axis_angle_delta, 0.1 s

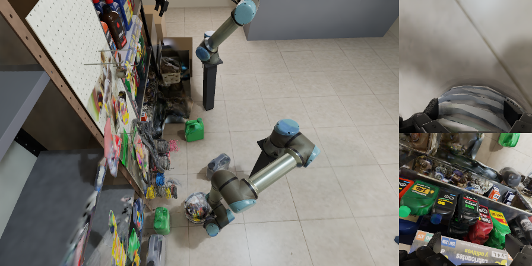R 376 -530 438, 49 1 -87, -2 100 0, 88. L 465 571 -529, -16 -44 -89, 81 46 -37, 87. Camera 688 907 1128, -22 -53 -82, -92 39 0

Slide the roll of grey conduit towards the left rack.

left position: 1.7 -3.2 0.0; rotation: -0.70 -0.43 0.58 1.6; gripper: 8.7
